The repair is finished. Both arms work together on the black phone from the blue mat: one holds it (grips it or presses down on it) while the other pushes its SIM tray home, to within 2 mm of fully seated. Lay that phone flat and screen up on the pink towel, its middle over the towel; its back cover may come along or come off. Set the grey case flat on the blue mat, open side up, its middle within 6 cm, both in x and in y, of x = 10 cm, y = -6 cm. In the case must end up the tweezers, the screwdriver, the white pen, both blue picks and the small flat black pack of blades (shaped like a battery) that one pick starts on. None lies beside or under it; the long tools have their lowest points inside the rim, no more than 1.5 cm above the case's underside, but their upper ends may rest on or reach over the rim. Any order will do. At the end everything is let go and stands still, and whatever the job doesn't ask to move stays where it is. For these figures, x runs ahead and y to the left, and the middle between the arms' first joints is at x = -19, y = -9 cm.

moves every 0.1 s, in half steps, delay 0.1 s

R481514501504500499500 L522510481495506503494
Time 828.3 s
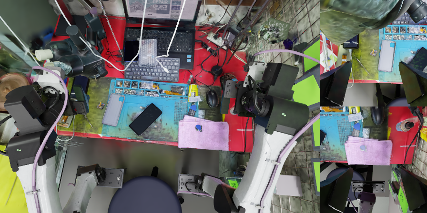C573 R564645296506586550600498491087 L426650305506554584600500493087

R463526500506502500500 L544520462490512506494
R451532499511504499495 L561536453485518508485
R449518502518506497495 L564550449480516511489
R457510507524510496500 L561560455478514512493
R474500509519512497500 L536548467481504509500
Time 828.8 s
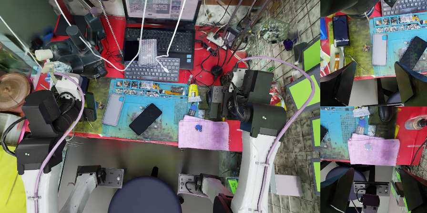C573 R554653294505587550600498494083 L439655299516561578597503477071

R474506511519512499500 L529552477480502511489
R468510512519512499500 L533556484480502513490
R457520507519510499500 L547570486475506516494
R467508505519510499500 L534560491478502512500
R470506510521514500494 L528564497478498512490
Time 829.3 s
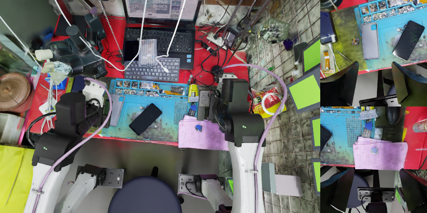C573 R546660294506584554600497493083 L449665296518571568594507468061

R468508512521514500494 L529568500477500514490
R458518509521512500500 L544572500477504514494
R470508510518512501500 L532556503484502512500
R472506511520514502500 L531556509484502512491
R467508514522514502500 L535554514486502513491
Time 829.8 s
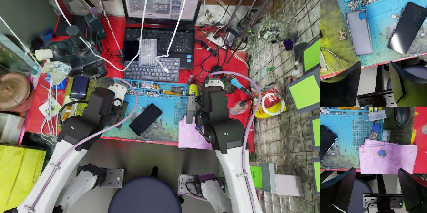C573 R539665294509581558599496491078 L456678295514582555592510462048

R456516508523512500500 L548566520484506514494
R468508510520512502500 L537552515489504509500
R471506513520514502494 L536550519490504507490
R469506514522516502494 L540552520490504507490
R456516508522514502500 L550566522485508510494
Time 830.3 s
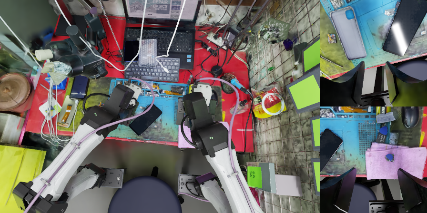C573 R530671294511577563599494490072 L464689298511589544589512455033

R468508510520512503500 L543550518489506509500
R470508512522514504500 L542542528493508502488
R465510515522516504500 L547536540494510498488
R454520510522512502500 L555546549493514496493
R466514511518512503500 L549536539493514494500
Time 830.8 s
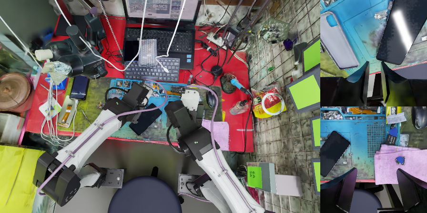C573 R521677293511572568599495489072 L470703302506594533586512450021

R465522515518514501493 L545532546496518486489
R456526517520516502493 L546530559498522477489
R449532513520514502495 L546532567499524473494
R445538511520514502500 L531526573503522468500
R442536515524516503500 L524512575508524463500
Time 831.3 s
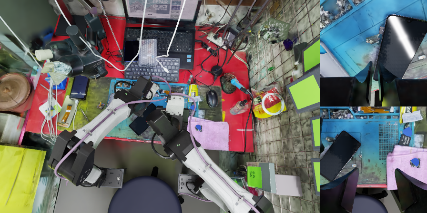C573 R511685293514568572599494487065 L475712309517595527581502442010

R446530514524516503500 L524500571510522463500
R444532513524516503493 L522496562511520468490
R444532515526516505493 L521496552509520469490
R450530515524516505500 L519494543508518473500
R449532513522514502500 L517492534508514479500
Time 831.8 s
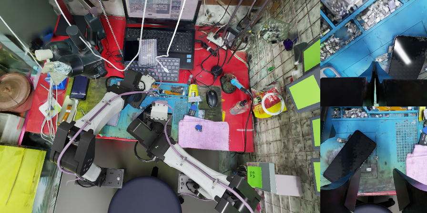C573 R497695293516561577599494485059 L475713319535589530577491437000

R445534511524514503500 L519492522506512487500
R447526512522514502500 L518492516503510490500
R446518514523512506494 L515494513502508492500
R449502519524512509494 L513494512502506494500
R451496519524512509500 L513494512502506494500
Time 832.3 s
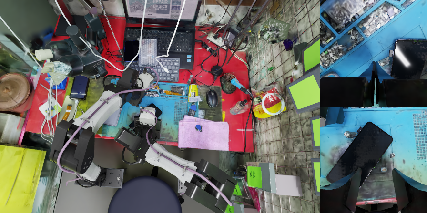C573 R488706293520556580598492481053 L476713320539587530575489434000

R456494517521510508500 L509496511502504494500
R468490516519510505500 L507498506
R475488514517508505500
R478488512515508504500
R476490510513506504500
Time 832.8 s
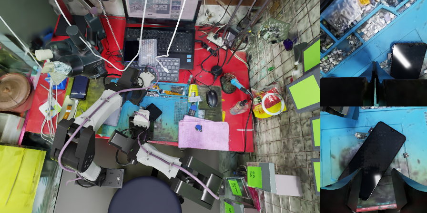C573 R483708293521552583598495479053 L478713322542586529573488433000

R476492510513506504500
R476492510514506502500
R476492510514506502500
R481490509512506501500
R487486509512506501500
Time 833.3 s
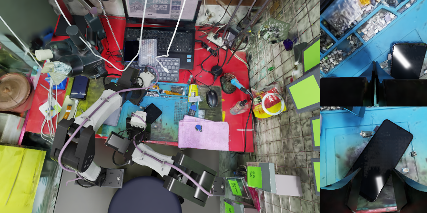C573 R480710294521550584597496478053 L478713322542586530573488433000

R491482510510504501500
R493482509510504501500
R493484509510504501500
R493484509510504501500
R494486507508504500500
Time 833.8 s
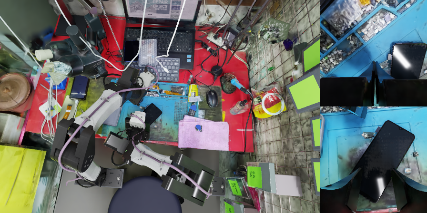C573 R479709294522548585597497477053 L478713322542586530573488433000

R497492503
R502496501
R507502498
R505502497
R505504497
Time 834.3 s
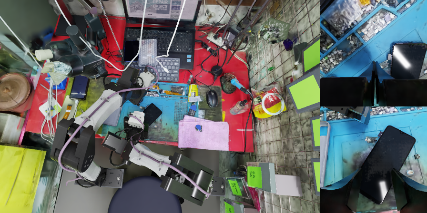C573 R478708295523545586597499475053 L478713322542586530573488433000

R503504497
R503504497
R503502497
R502502499
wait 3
R501512496 L502512499
R504520493 L505520495
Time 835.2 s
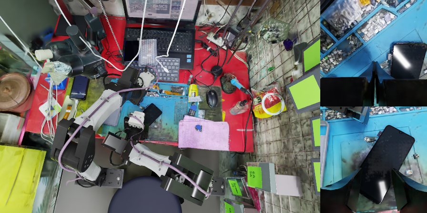C573 R478708295523545586597498475053 L478713322542586530573488433000

R505526491 L506528493499502502500
R507524491 L503528488
R508524492 L503530482
R506524493 L502532478
R506524493499502502500 L501538475495502503500
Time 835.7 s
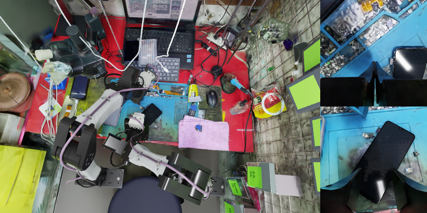C573 R479711294524546586597496476053 L479714324543584532573489432000

R506526493 L501542473495502505500
R506526493 L502542471493502504500
R506522493 L503534474495502505500
R508522494 L503528474495502503500
R508522494 L501524473495502503500
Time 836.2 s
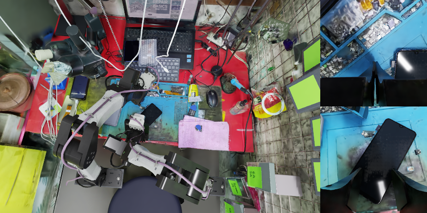C573 R478712293524545586597497474053 L479717324543584532572489432000

R508522494 L501524475495502505500
R508522494 L501522475493502504500
R508522494 L501522475493502504500
R508520494 L498520477495500505500
R506520493 L497514482
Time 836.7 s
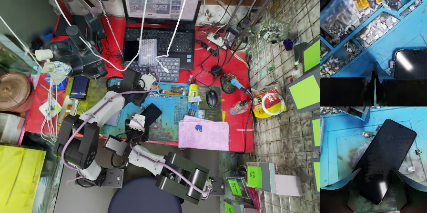C573 R478712294524543587597499474053 L479718322543585530572488431000

R506520493494500498500 L497510489
R507518491492500498500 L497510487
R506518493492500498500 L497510487
R506518493492500500500 L497510487
R504518493492500500500 L497510487
R504518493492500500500 L497510487
R502518492492498500500 L497510487
R504516493494500498500 L496510486
R504516493494500498500 L496510486
R504516493494500498500 L497510487
R504516493492500500500 L497510487
R504516493492500500500 L496510486
R504516493492500500500 L496510486
R504516493492498500500 L506506479
R504516493492498500500 L517502469
R503516490492498498500 L525502463
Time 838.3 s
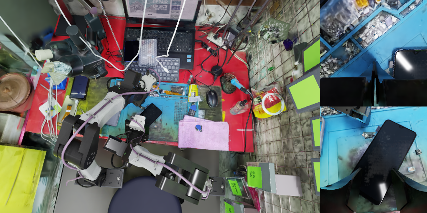C573 R478712293524543587597499474053 L480718322542585532572490432000

R503516490492498500500 L528502458494500500500
R503516490492498500500 L525502455492500500500
R504516493492498500500 L521502456492498500500
R502516492492498500500 L513502460492498500500
R502516492492498500500 L507502467492498500500
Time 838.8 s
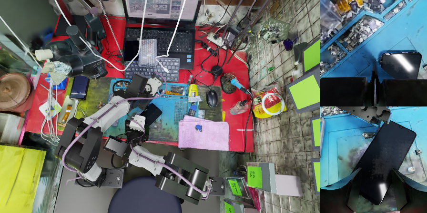C573 R478712293524542587597500474053 L485718319542585533572491431000

R503518490492498500500 L502502469490500499500
R503516490492498500500 L499502473490500499500
R503518490492498500500 L499502473490500499500
R502518492492498500500 L499502473490500499500
R502516492492498500500 L483488487492502500500
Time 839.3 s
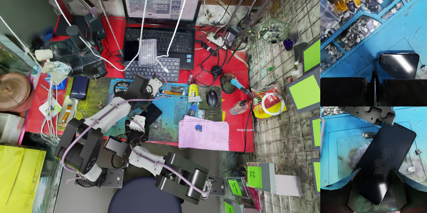C573 R478712293524542588597500474053 L486718318542584534573491432000

R502516492492498500500 L468472503494502500500
R503518490492498500500 L452456516509502498514
R503516490492498500500 L441438525523502498506
R502518492490498499500 L443430534542504497505
R502518492490498499500 L455426543557504495500
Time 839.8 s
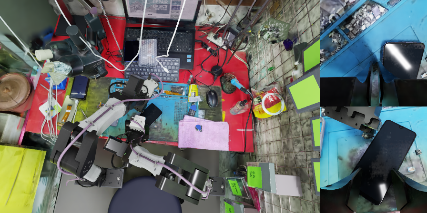C573 R479712293524542588597500474053 L478716315541585534574492433004

R502516492490498499500 L452428547566498496505
R502516492490498499500 L439428554570490495505
R503516490490498499500 L421428553559478496509
R503516490490498499500 L413426552551470496507
R503518490490498499500 L419432550542470497500
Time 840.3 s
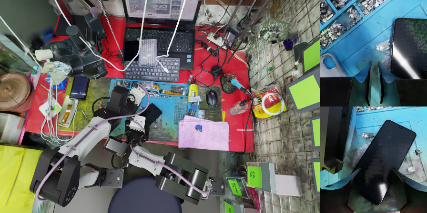C573 R479712293524542588597500474053 L467712312541575553578503437014

R502518492490498499500 L417442535532466497505
R502516492490498499500 L412452523522462496505
R503516490490498499500 L421456521518464497500
R503516490490498499500 L417458516513462497506
R503518490490498499500 L412468502505460497506
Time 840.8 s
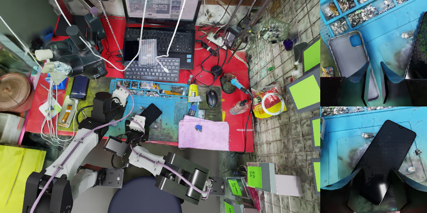C573 R479712293524542588597500474053 L454709311532570564588504453021

R502516492490498499500 L417474500502464499500
R502516492490498499500 L415486493501466498500
R503518490490498499500 L413496490501466498500
R503518490490498499500 L424496491502472499500
R502516492490498499500 L442504500506482500500
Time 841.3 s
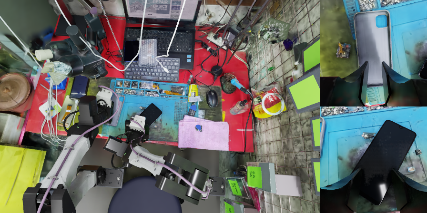C573 R479712293524542588597500474053 L439711306518573565597499474024

R502516492490498499500 L456512508510490501500
R503518490490498499500 L468504516512494501500
R503518490490498499500 L479486529516498502500
R502516492490498499500 L485474537518502503500
R502516492490498499500 L485474537517502505500
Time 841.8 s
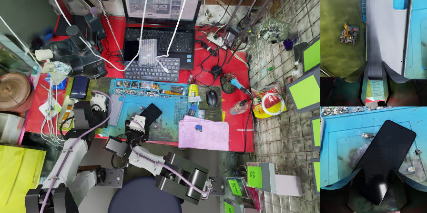C573 R479712293524542588597500474053 L436716302516575564598497479024

R502500494490500499500 L485474537517502505500
R501486496490500499500 L485474537517502505500
R501474498487500501500 L486476534515500504500
R499474498489500501500 L490476528513500504500
R500472500484508506506 L494480521510500503500
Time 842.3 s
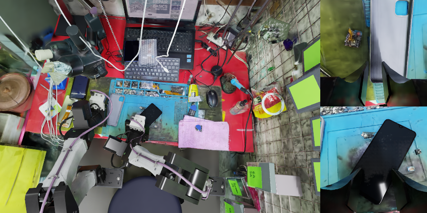C573 R479712293524544586596499473053 L434715305515573567598499479024

R503470503479516509506 L496484515506500502500
R504470507471524515510 L497486512
R504470509470530517507 L498490508
R507470512470536517511 L499494504
R509472511470538517507
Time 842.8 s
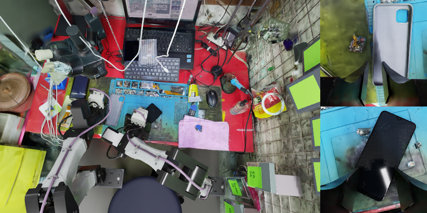C573 R479712294531563572592500461067 L434713307515571569598500478024

R512472508470538519511
R515474506470538519507
R513476504470538517510
R510474507472538517507
R509474507475532514508
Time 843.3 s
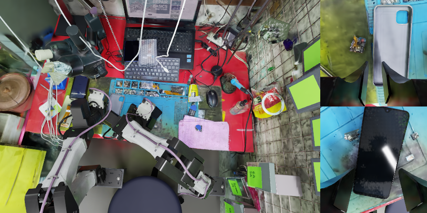C573 R480713296537580547579499439083 L434712307515570569598501478024

R509470507480526511500
R505466505490516507500
R500464506499508504500
R500464508 L501502496
R501462513506502500500
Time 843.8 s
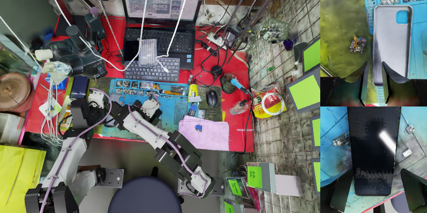C573 R481714295537587533572495431087 L434712307515570569598501478024

R501462513506500500500
R500462515506500500500
R500466515508500500500
R503474513508500500500
R503480511506500500500
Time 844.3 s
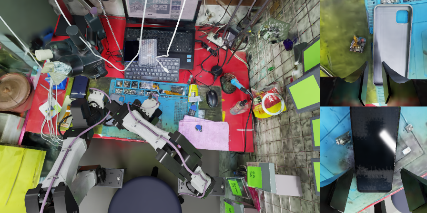C573 R481712295537587532572495430087 L434713307515571569598500478024

R503482511506500500500
R501482511508500500500
R502486509506500502500
R500488506
R499490504
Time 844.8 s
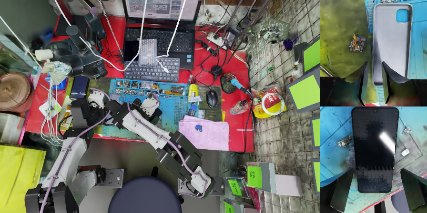C573 R481711297538586534571496430087 L434713307515571569598500478024

R498494501
hold
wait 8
R499516502 L498510499502502501500
R499528504 L496522499
R499542504500502500500 L496532499
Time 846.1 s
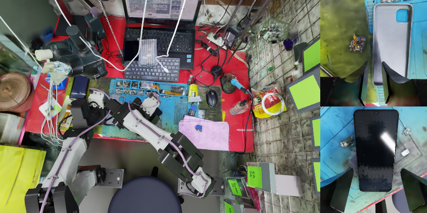C573 R481710297537586535571498430087 L434713307515571569598500478024

R503554503 L494544498500504500500
R506550502 L497540495
R506544500 L499526498
R506540500497502495500 L500514500504506501500
R509538498495502495500 L501514498504504501500
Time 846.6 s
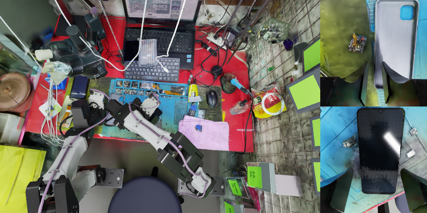C573 R480712298535586537571501430087 L433716307515571568598500478024

R509536496495502495500 L501516496
R509524498497502495500 L500518494
R504512499499502498480 L500514494500504500476
R502508499499502498480 L501508498500502500476
R502508499499502498487 L499502502500502500490
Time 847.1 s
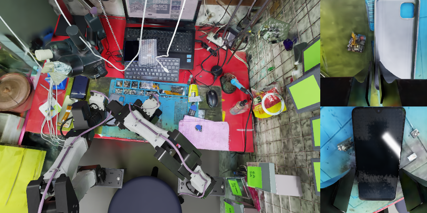C573 R481715298537586535571498430075 L433718307516570569597500477002

R502508499499502498492 L501504498
R502508499499502498492
R502508499499502498492
R502508499
R502508499
R502508499
R502508499
R504490499 L500488500
R504474499 L502474501
R506456502 L501458502
R506436502 L501440504
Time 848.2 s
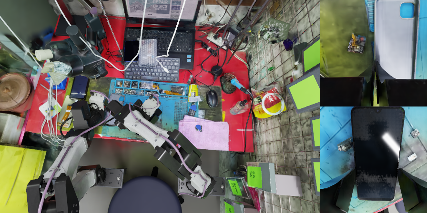C573 R482715298538586535571497429075 L433717307517571568597500477002

R503438503 L501442504
R502450501 L500452506
R503462497 L501470502
R502462499 L501476502
R500464500 L502472507
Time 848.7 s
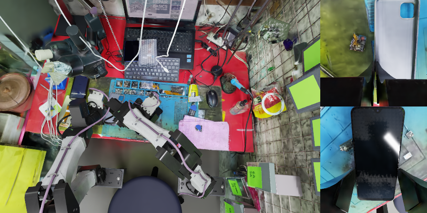C573 R482712298539586533570496429075 L433714306517572567597499476002

R498468501 L502470509506500500499
R500474500 L501472511506500500499
R500480500 L499480510
R499482502 L501490504
R497484503
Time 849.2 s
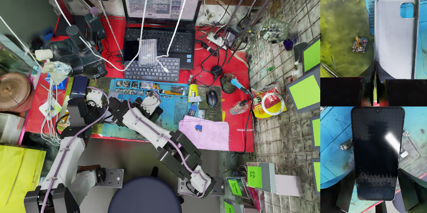C573 R482709298540586533570495429075 L433710308516571569597500476002

R495488503
R497494503
hold
hold
hold
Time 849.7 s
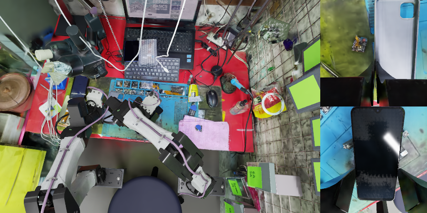C573 R482707298539586534570497429075 L433710307516571568597500476002

R527498493500494500490 L526498495502498501499
R554496486502488501490 L551498489
R581496479500484500490 L568500482500494500499
R586498483501480498490 L563512476498486501499
R579504487502476499490 L554522470493480502499
R550512493502478499490 L527528472493478504499
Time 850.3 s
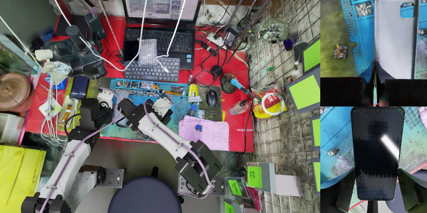C573 R497703293536586536573498432075 L449706306522568570596499471002

R550514493501476498490 L524530474493476504499
R555514497502476499490 L529530471493476504499
R574514490502474499490 L545530467492480506499
R556512493501478498490 L526528474492480506499
R549512495500476500490 L521528479494476507499
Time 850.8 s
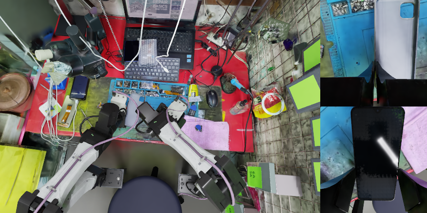C573 R512702290534585539578497438075 L461706302522568570596498473002

R551516496500474500490 L530526481494476507499
R570520488498474499490 L550520479496478507499
R550518491498478501490 L532514488498480506499
R543518495499474502490 L519518497502478507499
R547520497499472504490 L514532496502478507499
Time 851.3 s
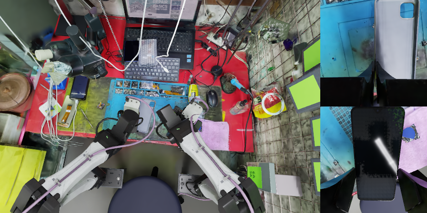C573 R526701287532585542583497444075 L471708297518570569597497477002

R560524492497470503490 L523542492502480509499
R544518498499474502490 L519530497505484505499
R539520503499470502490 L506530510508484502499
R543522504499468504490 L497534520510484501499
R560524500498468506490 L493548517510486501499
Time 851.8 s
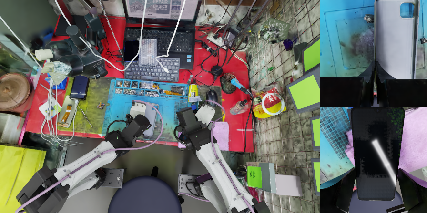C573 R540702284529586543587496450075 L476714295515572567598499480002

R542520506501470504490 L487548509507488504499
R537518508503466505490 L482530505505490505499
R540520511503462505490 L483510508505492505499
R557522510505464505490 L479502507505492505499
R539518515505466504490 L481502507505492505499
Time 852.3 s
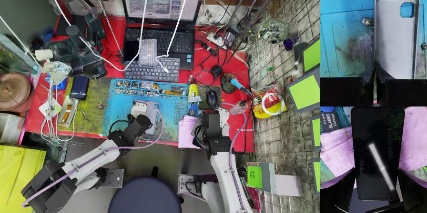C573 R556704280526588541589495455075 L477717296514571569598498482002

R534524518507462504490 L482502505505492505499
R540530520509460505490 L484502506505492505499
R551536518509464505490 L484504506505492505499
R535556522510468503490 L482504505505492505499
R509574534512468503490 L484504506505492505499
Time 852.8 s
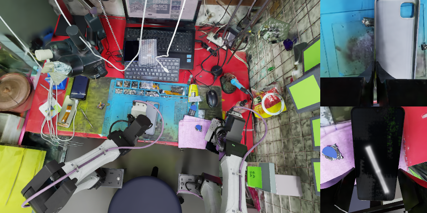C573 R569708276523589541592494461075 L477717296514571569598498482002

R490554537512472503490 L484504504503494505514
R489518539513478504490 L487504503503494505510
R490498537516482502490 L491478502501496502507
R491500533513484504490 L492452500
R491500533513486504490 L475434499498492501500
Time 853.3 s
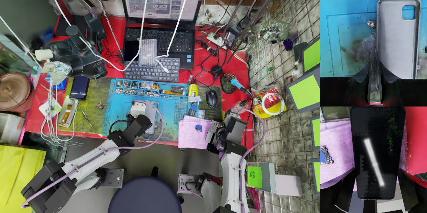C573 R568713277519589541594495468075 L475715297511570571599501484012

R491500533513486504490 L457426505496486501500
R493500533513486504514 L425456502491476504504
R493500533513486504513 L404490494486470506500
R493500531512488501510 L399510490482470505500
R496504522508492502500 L431514487484480504500
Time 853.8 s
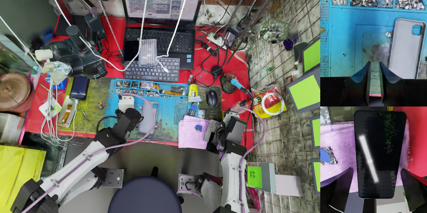C573 R567712279516587546596497472087 L463704301500569573600499501015

R497490512 L433516485485482502500
R499474502 L430518484485480500500
R498456499 L412520488484474500500
R498458499 L438522483484484500500
R487462509496500501493 L444526478482488499507
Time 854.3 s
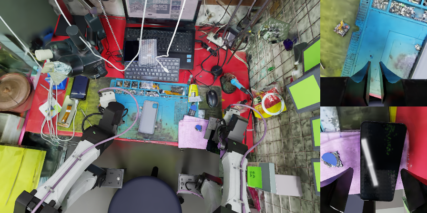C573 R568708283515585550597498474087 L447703304484570570597499523015

R473470515489498501493 L439526479482486497507
R466468526487498503495 L420524482482480497505
R477480514487502503500 L445524480484490498500
R476494520483506501487 L451522482484492498500
R467504528481504501487 L448522485483490495500
